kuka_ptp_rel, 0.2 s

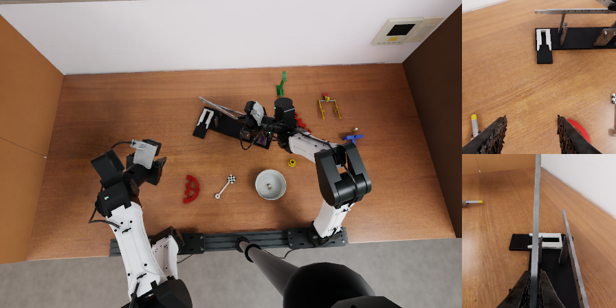R joints 16 113 59 25 -47 -22, 426 3 141, 37 87 -33, 92 -39 -1, 5. L joints 26 58 49 -46 35 40, 269 273 221, 67 -31 -67, -42 -91 0, 39. Camera 29 56 949, 31 -2 -95, -5 -100 0

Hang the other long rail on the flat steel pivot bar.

R: PTP_REL {A1 1.19, A2 0.46, A3 3.78, A4 -8.84, A5 3.18, A6 -3.20}
R: GRIP(0.0)
L: GRIP(39.6)
